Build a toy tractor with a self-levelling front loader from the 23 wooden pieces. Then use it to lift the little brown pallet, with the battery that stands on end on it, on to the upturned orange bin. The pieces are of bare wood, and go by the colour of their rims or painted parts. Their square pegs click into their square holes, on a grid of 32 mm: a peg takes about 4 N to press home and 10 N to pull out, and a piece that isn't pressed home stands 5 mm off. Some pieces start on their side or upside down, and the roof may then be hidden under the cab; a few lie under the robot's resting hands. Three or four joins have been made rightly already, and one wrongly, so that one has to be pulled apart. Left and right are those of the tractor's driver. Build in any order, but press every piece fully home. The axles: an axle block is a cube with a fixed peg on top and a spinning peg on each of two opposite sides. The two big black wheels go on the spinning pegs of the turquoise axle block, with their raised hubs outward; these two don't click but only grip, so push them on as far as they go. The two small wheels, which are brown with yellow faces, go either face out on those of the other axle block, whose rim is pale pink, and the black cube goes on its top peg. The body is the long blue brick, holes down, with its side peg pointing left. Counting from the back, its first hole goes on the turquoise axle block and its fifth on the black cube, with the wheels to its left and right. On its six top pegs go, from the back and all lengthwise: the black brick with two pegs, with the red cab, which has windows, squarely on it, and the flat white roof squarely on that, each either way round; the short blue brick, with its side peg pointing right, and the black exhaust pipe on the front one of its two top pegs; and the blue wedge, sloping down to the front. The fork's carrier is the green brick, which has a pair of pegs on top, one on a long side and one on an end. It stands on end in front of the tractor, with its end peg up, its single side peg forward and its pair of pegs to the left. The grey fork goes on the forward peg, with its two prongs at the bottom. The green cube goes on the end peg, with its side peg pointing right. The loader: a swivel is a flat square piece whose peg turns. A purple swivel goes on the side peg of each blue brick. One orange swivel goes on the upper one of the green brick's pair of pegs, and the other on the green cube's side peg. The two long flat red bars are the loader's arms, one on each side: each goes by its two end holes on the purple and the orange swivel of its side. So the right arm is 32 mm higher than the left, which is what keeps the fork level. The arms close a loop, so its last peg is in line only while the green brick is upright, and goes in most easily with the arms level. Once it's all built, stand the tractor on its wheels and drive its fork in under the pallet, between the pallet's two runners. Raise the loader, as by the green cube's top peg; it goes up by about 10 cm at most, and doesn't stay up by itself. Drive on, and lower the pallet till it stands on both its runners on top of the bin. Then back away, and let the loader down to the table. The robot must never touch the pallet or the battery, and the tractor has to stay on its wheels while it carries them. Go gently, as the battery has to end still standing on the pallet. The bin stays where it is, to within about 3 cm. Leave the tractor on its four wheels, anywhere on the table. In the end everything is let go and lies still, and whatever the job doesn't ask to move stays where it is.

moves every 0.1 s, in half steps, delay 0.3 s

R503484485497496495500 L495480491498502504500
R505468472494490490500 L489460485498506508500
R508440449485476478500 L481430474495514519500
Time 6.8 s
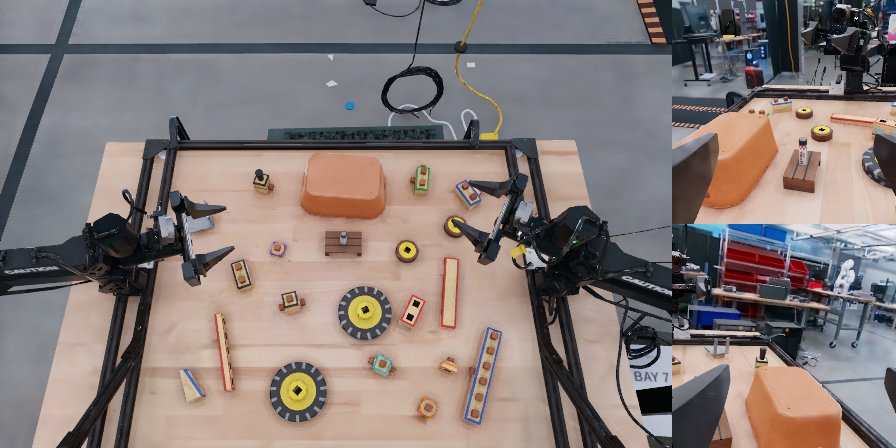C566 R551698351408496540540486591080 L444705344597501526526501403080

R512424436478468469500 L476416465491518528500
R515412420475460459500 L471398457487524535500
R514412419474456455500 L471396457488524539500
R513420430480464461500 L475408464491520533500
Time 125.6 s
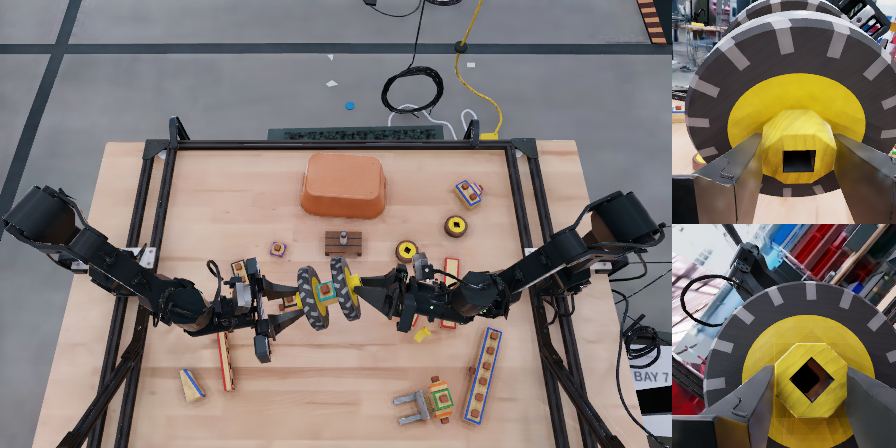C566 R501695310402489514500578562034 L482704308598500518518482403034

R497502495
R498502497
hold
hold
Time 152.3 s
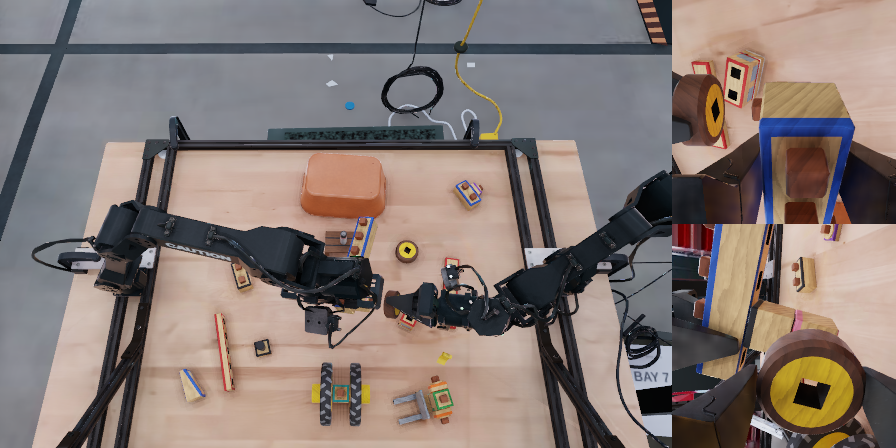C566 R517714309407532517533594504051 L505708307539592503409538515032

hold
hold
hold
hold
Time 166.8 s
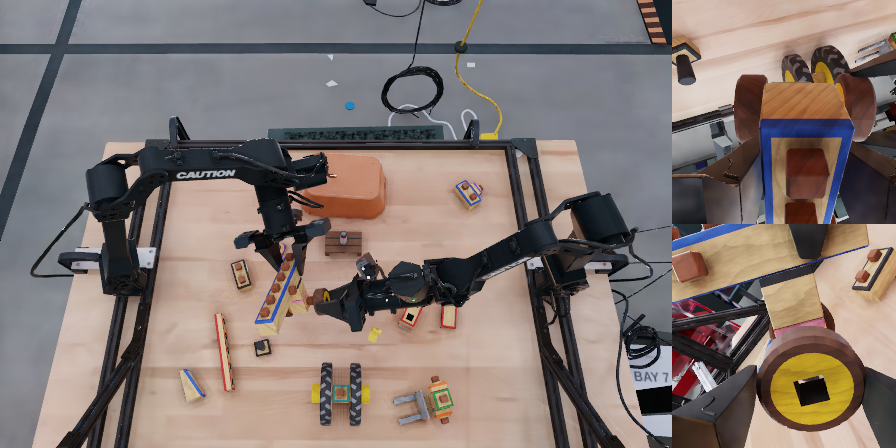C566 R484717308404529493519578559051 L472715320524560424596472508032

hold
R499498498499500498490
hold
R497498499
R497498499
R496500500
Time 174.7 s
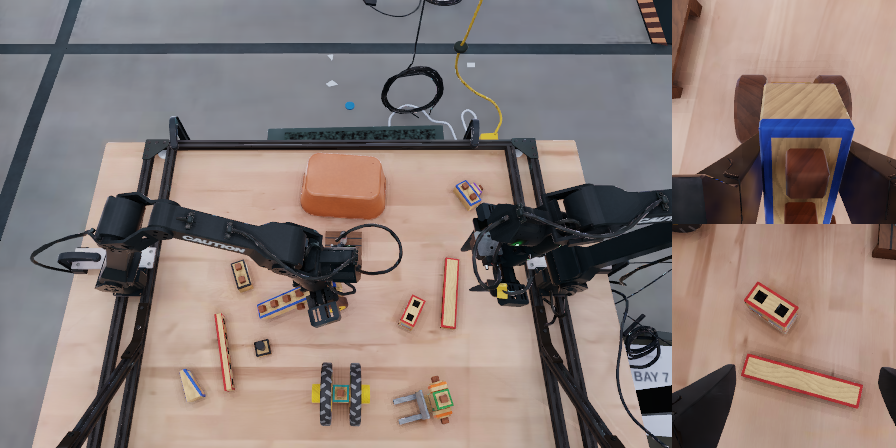C566 R555709317455589490488505599074 L490733322526596505530497405032

hold
hold
hold
hold
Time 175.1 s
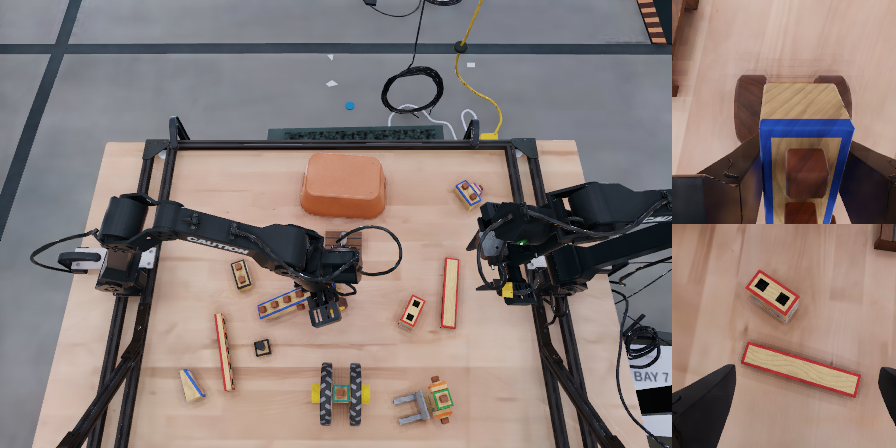C566 R557709317457590490487504599074 L490735323525597505531497405032

hold
R500500500500500500480 L500500500499500498523
R500500500500498500480 L500500500500502500523
R500500500500500500487 L500500500500500500520
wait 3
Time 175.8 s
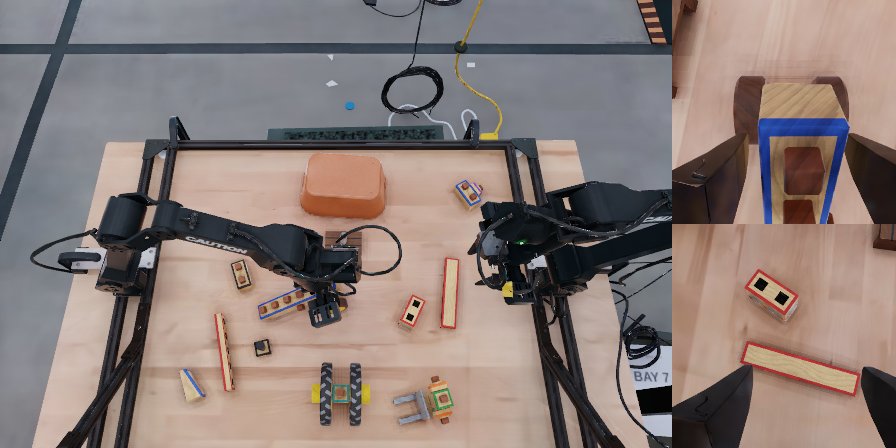C566 R557708317457590491487504599055 L490734322526596505530496405051

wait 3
R479498500 L495478498
R461496499498498501500 L489458497
R426498498499496498500 L473428497501504497500
R401502496502494496500 L455410498500506496500
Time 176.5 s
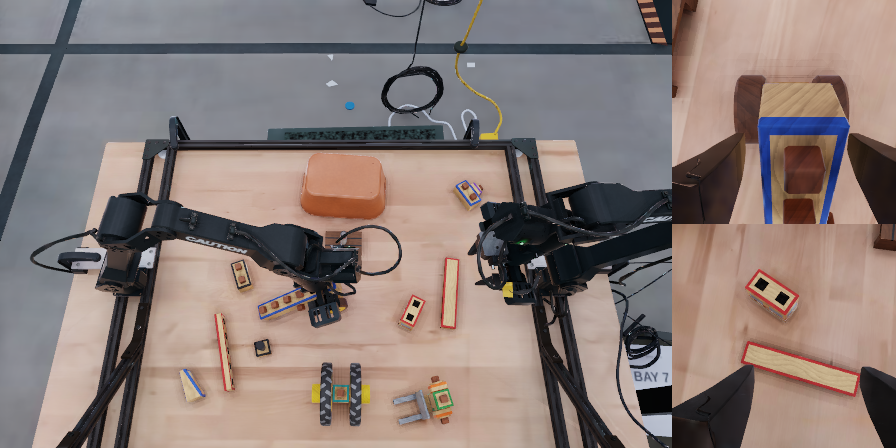C566 R556708317457590490487504599055 L490734322526596505530497405053

R381506496503494494500 L421420503500510491500
R373506498504494491500 L394440507501516486500
R370506498503492489500 L376462513502520483500
R370508498503492489500 L374466514503522480500
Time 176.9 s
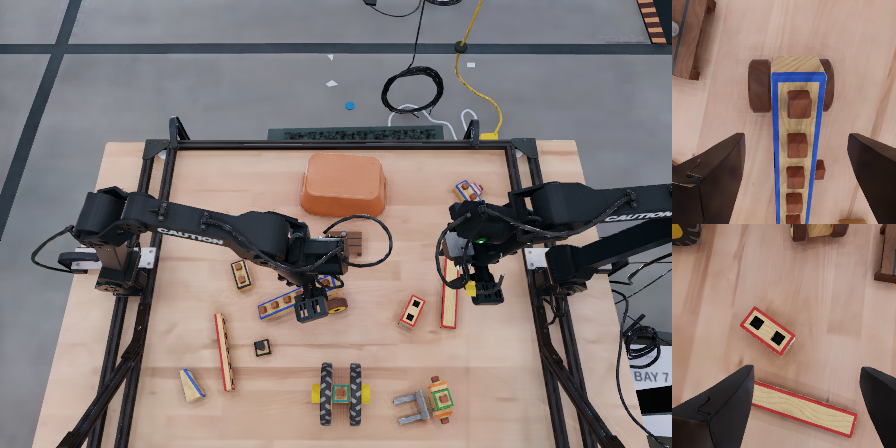C566 R541709317459590490485504599055 L483720322528596504528496404053

R371512495501490490500 L373474515503522480500
R372514497501490490500 L374478514503522480500
R378520496501492490500 L392486513504516486500
R381522496502494492500 L409486510505512488500
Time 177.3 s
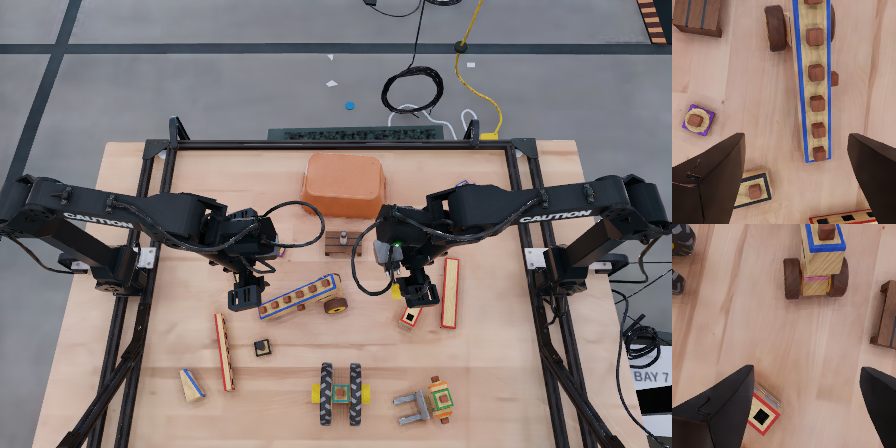C566 R515711316466593490480503598055 L460711324540592500514494401053

R405532494502496495500 L433492508503506494500
R425538494500496496500 L451498507501504497500
R456542495 L477500504
R476538495 L493498499
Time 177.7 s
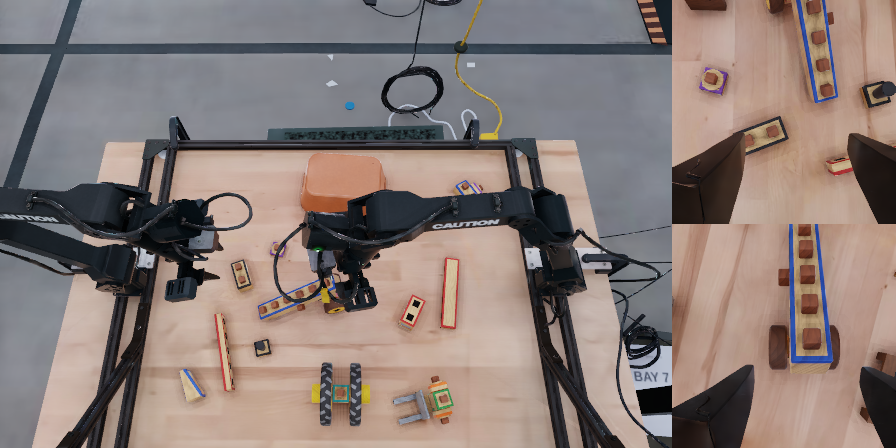C566 R491717315473596489475504597055 L439707327549587497503495400053

R492522498
R497510499
hold
hold
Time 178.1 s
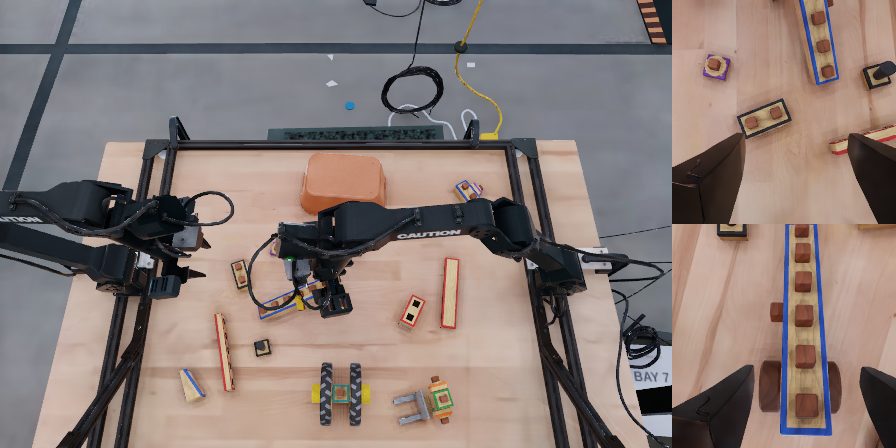C566 R483724314475596488474505596055 L435707327549587496500496400053

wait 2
R497522499
R491542500501500497500
R485562497
R477566497
R481556495
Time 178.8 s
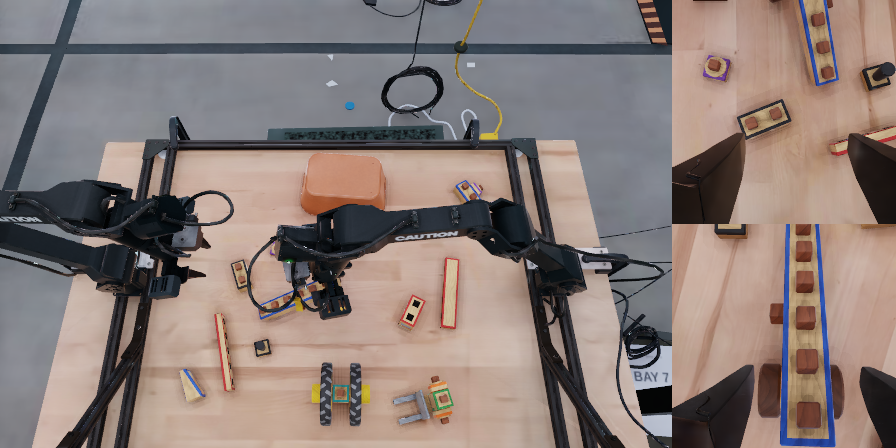C566 R482727314475596488474505596055 L435707327550587496501496400053

R487540498
R495518498
R497506499
hold
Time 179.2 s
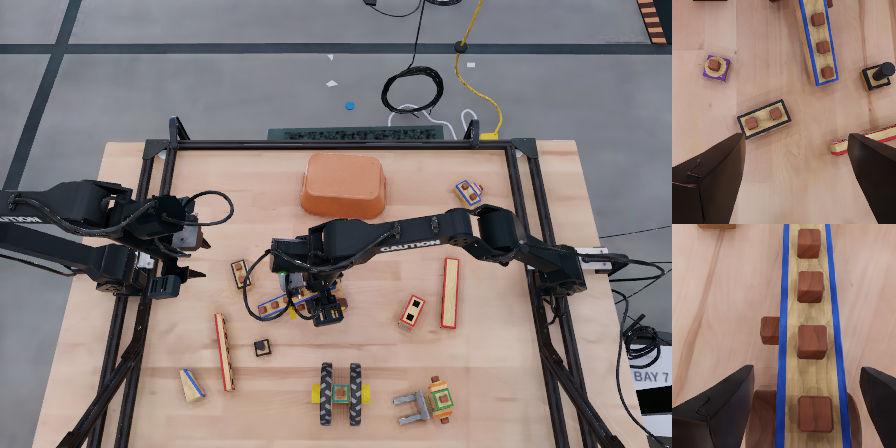C566 R479739313476596488473505596055 L435707327550587496501496400053

hold
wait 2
R500500500500500500460 L511506515503500501500
R500500500500500500460 L520516528504504502500
R500500500500500500460 L538532547505508509500
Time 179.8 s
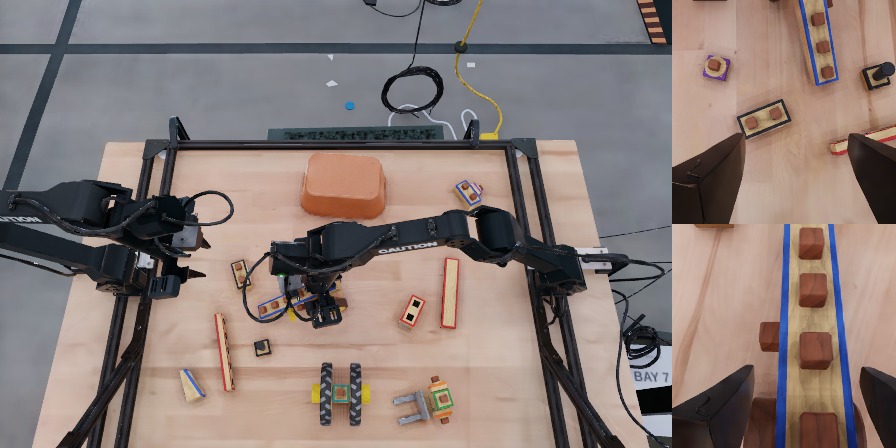C566 R479741313476596488473505596055 L435707327550587496501496400053

R500500500500500500470 L550546559508512514500
R502500499500500500470 L560560569506518519500
R500500500500500500470 L565566574506522522500
R503476501 L563572567502522520500
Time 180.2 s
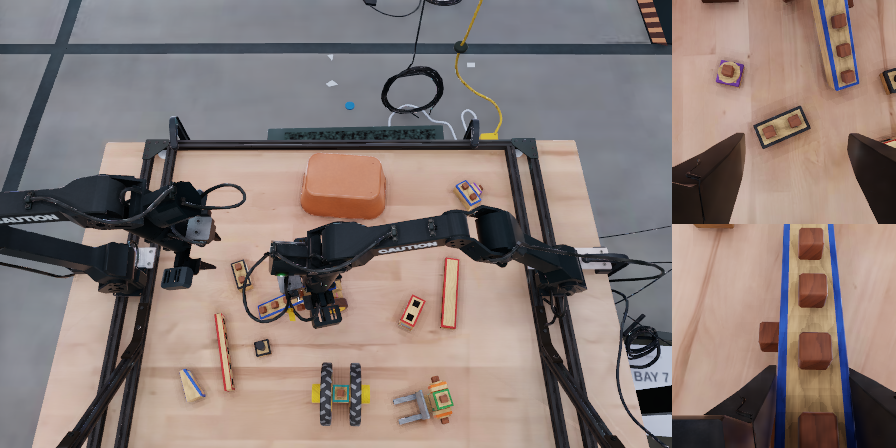C566 R479741313476596488473505596031 L440711334546589497498498400053

R503450501 L559576559500520516500
R540432502500502504490 L548572540499514510500
R576424505499504507490 L537566525498510505500
R611436509498508508490 L524552510498506504500
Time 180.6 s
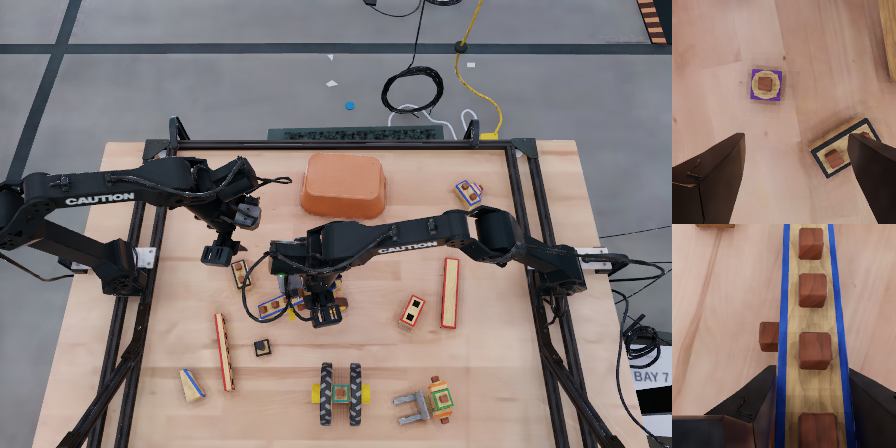C566 R479739313477597488473505596031 L453725347532594494484499401053

R625448510499510510490 L513540502
R635460511500510512490 L506520499
R637464510498510513490 L500508500
R638468512497512511490
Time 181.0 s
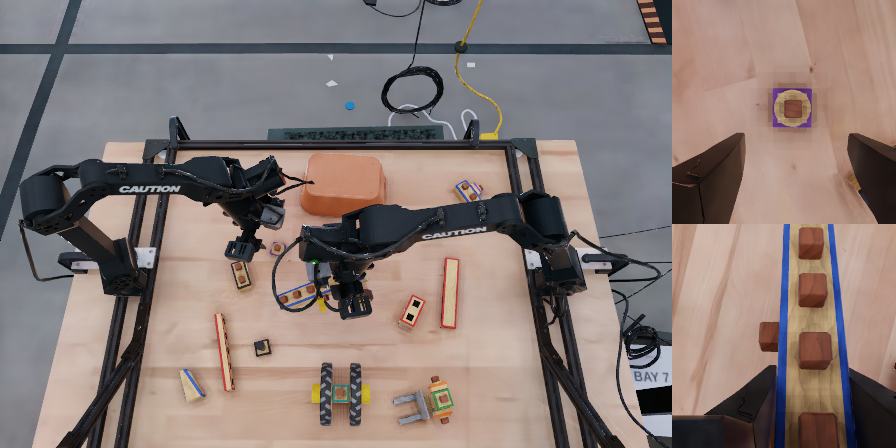C566 R495725315472595489477504597031 L459737352528595491478497402053

R639470511497512511490
R639472511497510511490
R639474511499510510490
R621478510498508508490
